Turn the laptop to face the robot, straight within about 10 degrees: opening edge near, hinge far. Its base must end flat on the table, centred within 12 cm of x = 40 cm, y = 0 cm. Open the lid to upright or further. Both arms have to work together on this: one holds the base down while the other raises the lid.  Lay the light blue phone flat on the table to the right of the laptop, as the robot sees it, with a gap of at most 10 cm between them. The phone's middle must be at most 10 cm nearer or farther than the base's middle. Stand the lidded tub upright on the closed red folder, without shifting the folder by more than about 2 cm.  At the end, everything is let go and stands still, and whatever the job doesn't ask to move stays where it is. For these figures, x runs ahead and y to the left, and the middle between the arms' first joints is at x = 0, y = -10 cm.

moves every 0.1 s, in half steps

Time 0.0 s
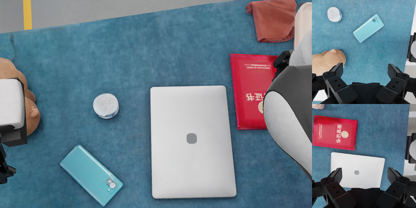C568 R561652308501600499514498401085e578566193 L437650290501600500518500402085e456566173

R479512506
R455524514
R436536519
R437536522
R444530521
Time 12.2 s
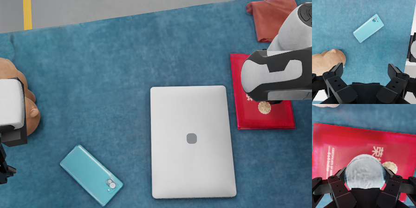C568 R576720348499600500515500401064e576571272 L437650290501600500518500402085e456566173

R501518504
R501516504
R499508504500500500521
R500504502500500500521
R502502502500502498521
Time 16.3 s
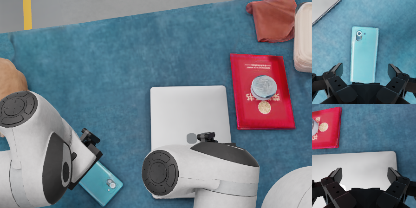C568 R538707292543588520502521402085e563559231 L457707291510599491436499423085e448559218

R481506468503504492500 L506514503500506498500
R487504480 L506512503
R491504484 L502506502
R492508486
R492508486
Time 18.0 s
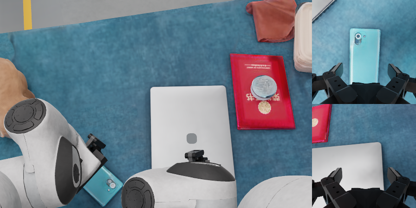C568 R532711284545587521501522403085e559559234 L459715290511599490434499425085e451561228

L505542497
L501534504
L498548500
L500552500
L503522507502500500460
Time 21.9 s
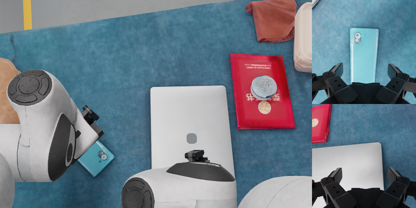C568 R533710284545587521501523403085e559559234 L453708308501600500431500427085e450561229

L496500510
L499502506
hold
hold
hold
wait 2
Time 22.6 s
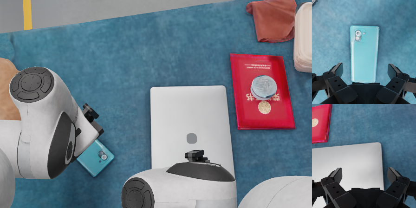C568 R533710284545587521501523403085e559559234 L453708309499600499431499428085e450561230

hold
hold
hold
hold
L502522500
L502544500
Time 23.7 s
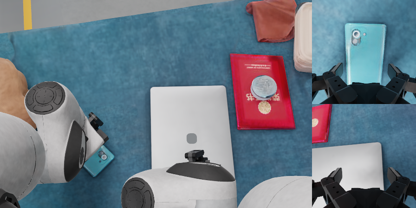C568 R533710284545587521501523403085e559559234 L453723309499600499431499428085e454567246

L500528502
L502518502502500498460
L502506502502500498460
L500496500500500498460
L499498496500500500460
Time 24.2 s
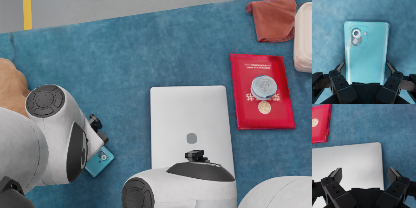C568 R533710284545587521501523403085e559559234 L453726309500600500431500428071e454569248

L498502498500500500460
L500500498500500500460
L500500498500500500460
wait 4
L498470498
L494440497
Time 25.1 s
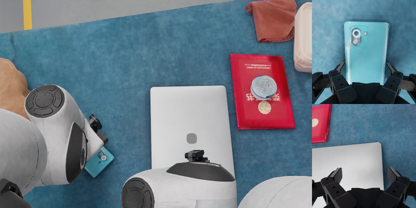C568 R533710284545587521501523403085e559559234 L453723309500600500431500428071e453568247

L487420496
L481428491
L487468492
L496492497
hold
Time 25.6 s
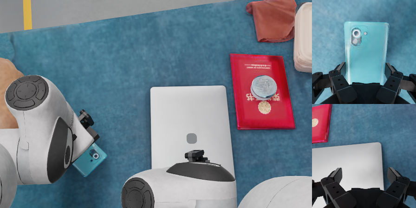C568 R532710284545587521501523403085e559559234 L450712307500600499431500428071e450562234

L501500504
L499498504
hold
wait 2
L477498480
L456496460
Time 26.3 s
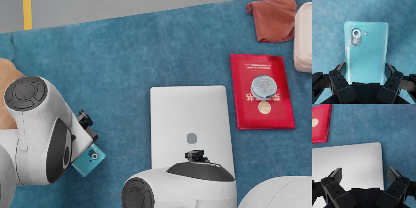C568 R532710284545587521501523403085e559559234 L448712306500600499431499428071e450562233

L462494463
L467494466
L466498464
L446498448
L460494463
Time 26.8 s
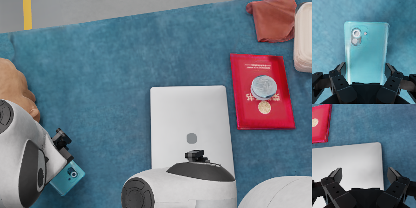C568 R532710284545587521501523403085e559559234 L436712295500600499431500427071e446560226

L475514471
L476532475
L467540470
L475524479
L492520490
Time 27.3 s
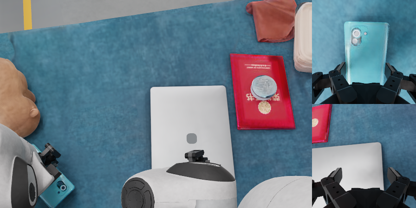C568 R532710284545587521501523403085e559559234 L430718289500600499431500428071e445561230

L497524495
L496528497
L498520500
L498510502
L498510500
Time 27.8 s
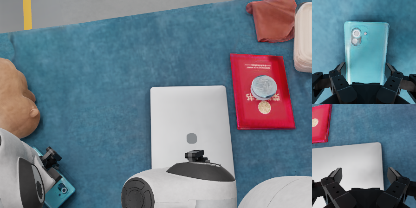C568 R532710284545587521501523403085e559559234 L429723288500600499431500428071e445563237

L500514500
L500518500
L500516502
L498508502502500500514
L500502502502500500514
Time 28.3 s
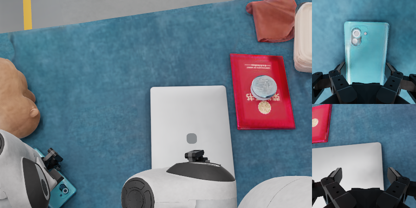C568 R532710284545587521501523403085e559559234 L430726288500600500431500428074e445565241

L500500500500500500514
L500500498500500500509
hold
hold
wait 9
L500470500
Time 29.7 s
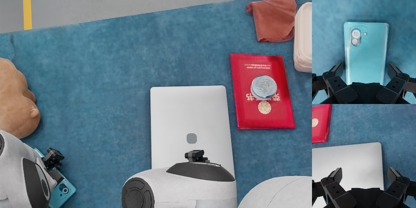C568 R532710284545587521501523403085e559559234 L429725288500600500431500428085e445564239

L500440500
L526422513496494499500
L546428526494488501500
L560462539493488503500
L562488541493488503500
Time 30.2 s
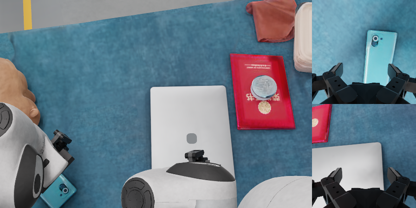C568 R532710284545587521501523403085e559559234 L439710294500600498436498423085e445559222

L557502536493486503500
L532500524496490501500
L536494527496492501500
L542496528494488501500
L564494542493486503500
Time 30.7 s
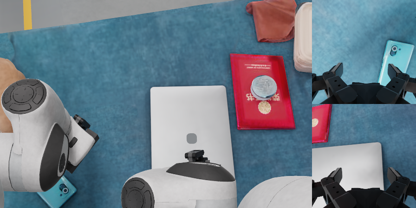C568 R532710284545587521501523403085e559559234 L452709302499600494445494417085e449560228

L543500530496492501500
L532500524496492501500
L538496527494486501500
L564492542493486503500
L543498530495492503500
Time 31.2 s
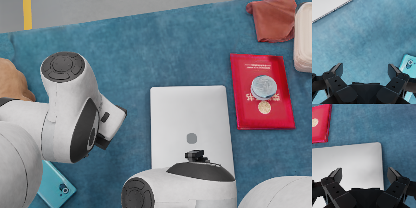C568 R532710284545587521501523403085e559559234 L465708310499599490453491412085e454562234

L532500524496492501500
L538498529496488501500
L563492544493486503500
L544500528493492503500
L532500526496492501500
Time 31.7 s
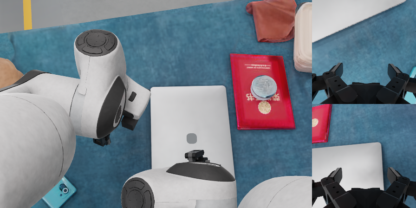C568 R532710284545587521501523403085e559559234 L476707317498599486461487409085e458565240

L538496529496486501500
L562492541493486503500
L544498528493492503500
L534500526496492501500
L538498529496488501500
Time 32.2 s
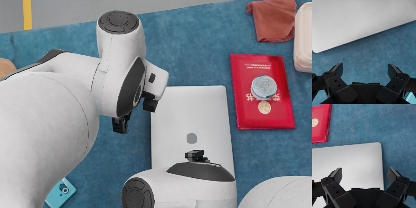C568 R532710284545587521501523403085e559559234 L487705324499599483471484406085e462569246

L562494541494486501500
L542500528495492503500
L534500526496490501500
L539498531495486503500
L561496543493486503500
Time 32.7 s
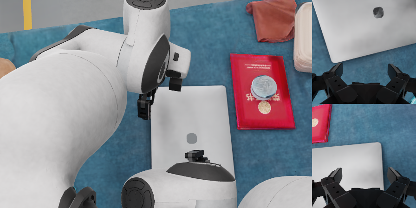C568 R532710284545587521501523403085e559559234 L500704332500598480481480404085e467573252

L542502528493492503500
L532512524496494501500
L530514526496492501500
L542518530496492501500
L536518525496494501500
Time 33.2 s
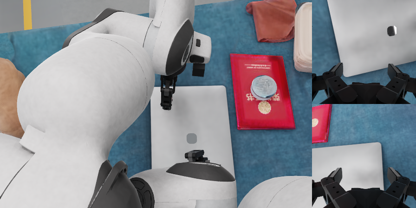C568 R532710284545587521501523403085e559559234 L511707339501597476487476404085e472581260

L517510517
L510508512
L511512508
L513516508
L510516510
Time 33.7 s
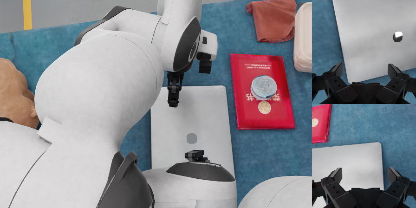C568 R532710284545587521501523403085e559559234 L514710341501597476488476404085e474584263

L508512510
L507510509
L509512508
L507510507
L501506504
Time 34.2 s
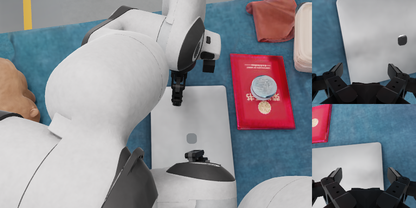C568 R532710284545587521501523403085e559560234 L516712343501597476488476404085e475587265

hold
hold
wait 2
R500524502 L498526500
R500548502 L500552498
R499558504 L502560500
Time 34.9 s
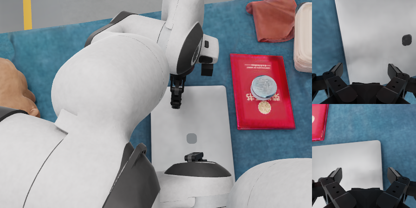C568 R533716283545587520502522402085e557561241 L516718342500597475488475404085e476589266

R499546508 L502546500
R496522511 L500520500
R497516506 L500514498
R499510516 L500512486
R497504528 L501506474
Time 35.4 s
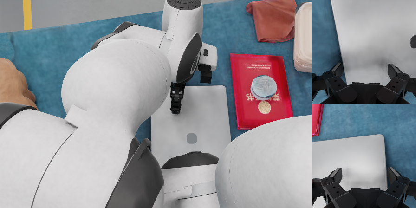C568 R533722286545587520501522402085e554564251 L516724341500597476488476404085e477592268

R497500526500494500500 L487496480500494502500
R497494526500488502500 L476492484498486502500
R498492532499480508500 L460492485496480501500
R498490536498474512500 L454490484498474500500
R499492540499474518500 L450492481498472500500
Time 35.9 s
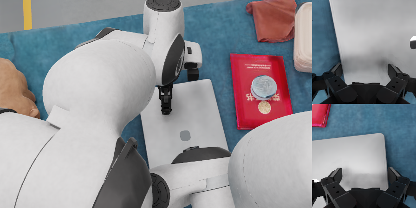C568 R533722289537590524516519403085e556563251 L506723341503597477506477403085e473588267

R497496540499474520500 L455496480498472498500
R497498542498474524500 L457498480498474498500
R494496544498476524500 L459498481498474500500
R490496543496474526500 L459496479498472500500
R490496545494474525500 L461494479498472498500
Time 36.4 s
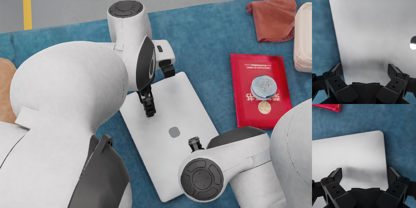C568 R532722296512596524534519408085e562563254 L493723339510597478532476408085e468584265

R487500549494474521500 L459496477498470498500
R485500552495472517500 L459496477498470498500
R479498551496470511500 L463496477500472500500
R477496549497470508500 L466496476500472500500
R477496549501472504500 L468496474498470498500
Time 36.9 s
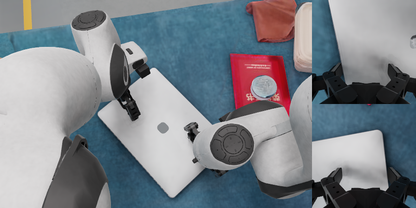C568 R531723306496598519556518419085e566567264 L480723335515597482556477421085e463580262

R471496548501472504500 L470496474498470498500
R471496548502472502500 L474494477498474498500
R474496546502474502500 L479494478500476498500
R473494538502478502500 L485494479500478498500
R471494538501480504500 L485496479500480498500
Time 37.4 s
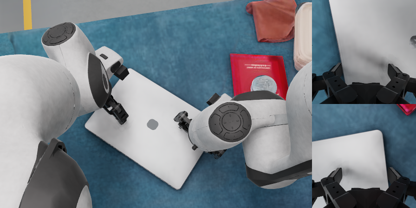C568 R527723315492598518574518435085e567569268 L471723331519597486574477437085e460577259

R471496538499478504500 L487496480500480498500
R469496535501478506500 L489496482500478498500
R467496537501478506500 L487496480498478498500
R465494539501476504500 L489494482498478498500
R460494542501474504500 L487494481500476498500
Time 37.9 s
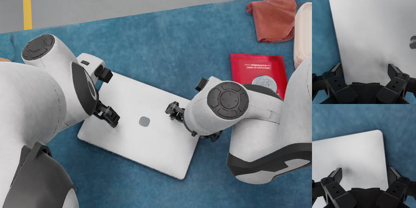C568 R522722323487598516586519453085e570572273 L464723327522597490585476454085e457575257

R460494542501474506500 L487494480502474500500
R456496541501472506500 L488494476500472498500
R454496545501470506500 L488494478500472498500
R449494546501470506500 L487494481500470498500
R447494546499470506500 L487494481500470500500
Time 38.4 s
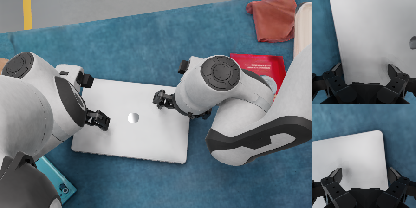C568 R514722334481597512595522478085e579578280 L457723322523597497595476479085e455572253

R448496542499470506500 L493496481500472498500
R446496543499470506500 L493496483502470498500
R447498537499474508500 L495496485502474498500
R450498530499478506500 L500496488502478498500
R478498519499488506500 L493496493500488498500
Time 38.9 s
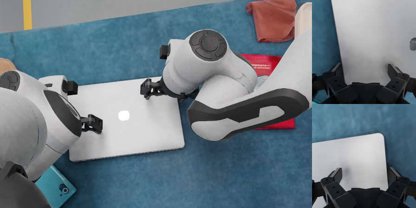C568 R506723343476597506597524500085e586586288 L453723318524597503597476502085e454570251

R503498509 L484498497
R500500500500500500500 L500500500
R500500500 L500500500
R495500495 L506500501
R498496500
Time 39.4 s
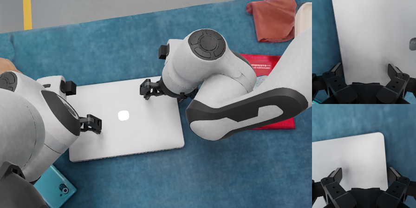C568 R506722342477597506597523501085e586586288 L453723318524597503597476502085e454570251

hold
hold
hold
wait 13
R512502502 L488500498
R526502504 L474502496
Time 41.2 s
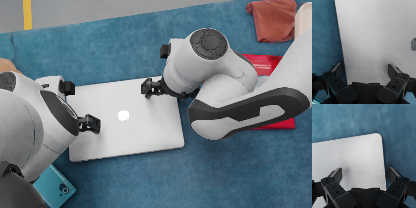C568 R507722343477597506597523500085e587586287 L451723318524597503597476502085e453570250

R526490503 L474488496
R516474499 L486474498
R503452496 L502450500
R503438496 L503438496
R503460496 L501460494
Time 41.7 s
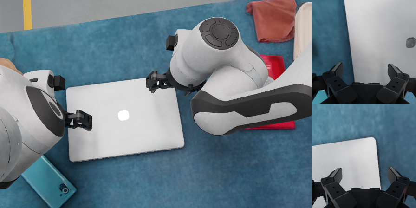C568 R510713344477597507597523501085e591582282 L448714318524597504597476502085e451566244

R505490495 L501486496
R501508494 L502506498
R498504498 L504502503
L504498503
hold
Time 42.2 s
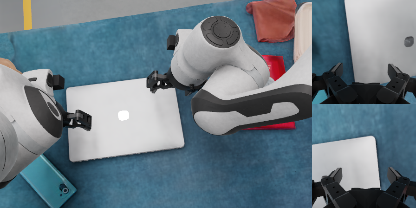C568 R510713343476597506597524501085e591581281 L448714318524597503597476502085e451566242

hold
hold
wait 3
R527494499498502500500 L493494491498490502500
R553488497494506497500 L487488483495482503500
R576482497493508495500 L482484477493480505500
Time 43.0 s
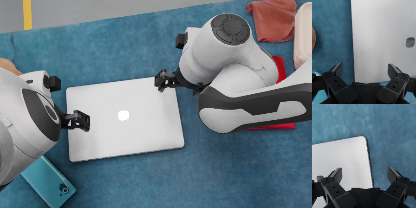C568 R518712343478597505598522497085e593579278 L447712315523597503597477511085e450565240

R572480494493508495500 L482484477491480507500
R564482493493508495500 L482486477491480507500
R568482492491508492500 L482484477493480507500
R570482494491506492500 L482484475493478505500
R568482496493506495500 L482486475491478505500
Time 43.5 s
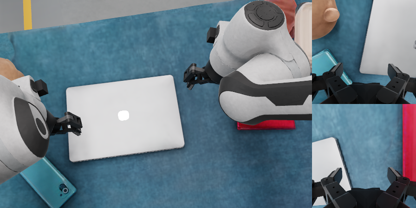C568 R536707342484599500598516489085e598574268 L442708309518598500593483532085e448562232

R539488497496504497500 L488492486495488503500
R539490495494504497500 L488490488495488505500
R550486493493508495500 L487488481493482505500
R576480497493510493500 L480484474491480507500
R545486498496504497500 L486488485495488503500
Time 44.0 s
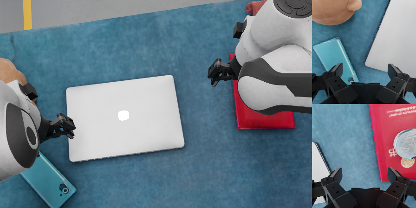C568 R551704342488599496598511482085e600571261 L439705305515599498588488546085e446560227

R536490494494504497500 L486492485495488503500
R548486494492506497500 L487494483493482505500
R578480497493508495500 L482490477491478507500
R547486500496504497500 L488490486495488503500
R537490496495504495500 L488496486495488503500
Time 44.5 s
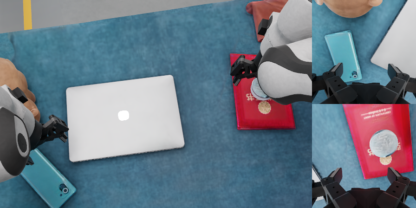C568 R563702340491599492597507476085e601569256 L437703301513599495581493558085e444559222

R545486496493506495500 L485500483493480505500
R569480498493508495500 L481496478493480507500
R543488499496504497500 L490494488495490503500
R525492496496504497500 L485500479495490503500
R523492498497504495500 L479508472495488503500
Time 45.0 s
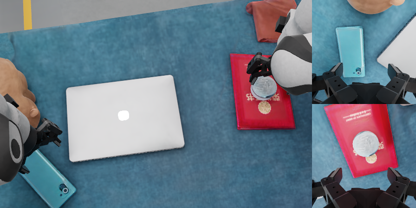C568 R574699340494599488596502471085e600567254 L433703296511599491572498569085e444559220

R537490498497504495500 L473510469495488503500
R522494500 L485502483500492502500
R504496499 L490506490
L492510490
L490514488
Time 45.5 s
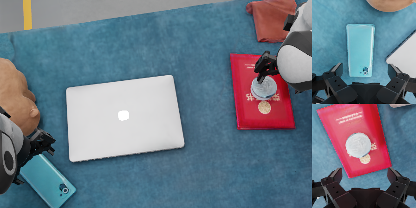C568 R578698340495599487595501470085e599567253 L430705291511599491569499573085e443559218

L487512492
L489512494
L489512492
L489512492
L493508495
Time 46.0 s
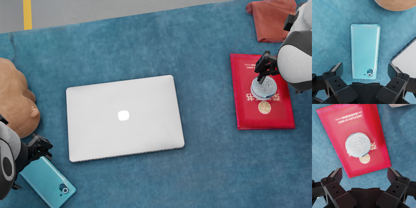C568 R578698340496599487595500470085e599567252 L428708289510599491569500573085e443559220

L496504499
hold
hold
hold
hold
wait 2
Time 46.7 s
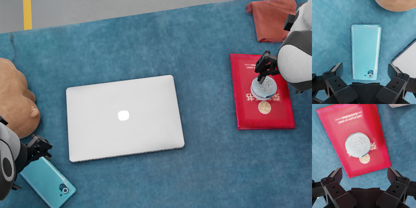C568 R578698340496599487595500470085e599567252 L428708289510599491569500573085e443559221

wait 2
L503528494
L508558489
L508550491
L504540499
L501534504
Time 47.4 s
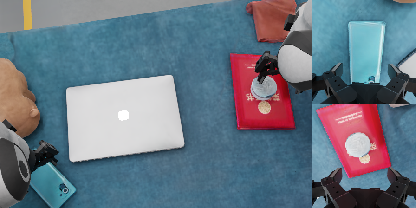C568 R578698340495599487595500470085e599567252 L429718288510599491569500573085e445562232

L498550498
L500552500
L503520505500498500460
L499500504500498498460
L498494500500500498460
